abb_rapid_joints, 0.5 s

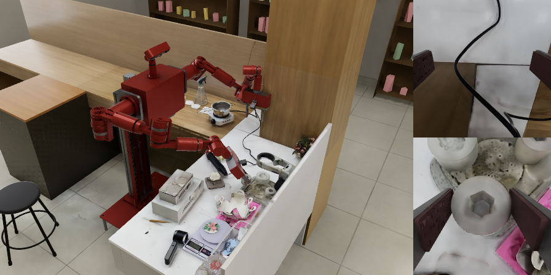R joints -4 97 -13 -40 97 45 2, 590 -18 92, 39 40 -83, 71 -71 -1, 51. L joints -141 -65 122 -111 -62 133 33, 401 409 166, 0 -2 -100, -100 -3 0, 94. Camera 1216 -1296 1299, -46 68 -56, 83 56 0
T_ROB_R: MoveAbsJ [-3.9,96.9,-12.9,-39.8,96.9,45.0,1.8], vmax, fine, tool0;
T_ROB_R: g_MoveTo 51.3;
T_ROB_L: MoveAbsJ [-140.6,-64.7,121.7,-111.3,-61.9,132.8,32.6], vmax, fine, tool0;
T_ROB_L: g_MoveTo 93.8;

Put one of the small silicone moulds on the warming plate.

T_ROB_R: MoveAbsJ [-2.6,95.8,-13.4,-42.2,96.6,45.1,2.9], vmax, fine, tool0;
T_ROB_R: g_MoveTo 41.0;
